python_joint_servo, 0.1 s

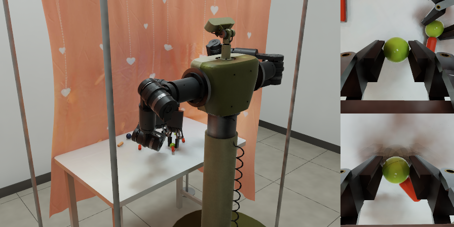R joints 0 112 -29 -61 -68 -58 -33, 354 -3 27, -9 15 -98, -94 -34 4, 33. L joints -114 -105 151 -111 -13 121 -41, 362 93 91, 15 -18 -97, -51 -86 8, 30. Camera -988 1149 863, 72 -60 -34, -64 -77 0
right.servo_j([-0.006, 1.959, -0.500, -1.072, -1.187, -1.007, -0.578])
right.gripper.move(0.033)
left.servo_j([-1.987, -1.826, 2.639, -1.946, -0.224, 2.119, -0.710])
left.gripper.move(0.030)

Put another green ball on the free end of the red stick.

right.servo_j([-0.008, 1.954, -0.501, -1.092, -1.190, -0.990, -0.572])
right.gripper.move(0.025)
left.servo_j([-1.920, -1.865, 2.683, -1.995, -0.270, 2.209, -0.750])
left.gripper.move(0.026)
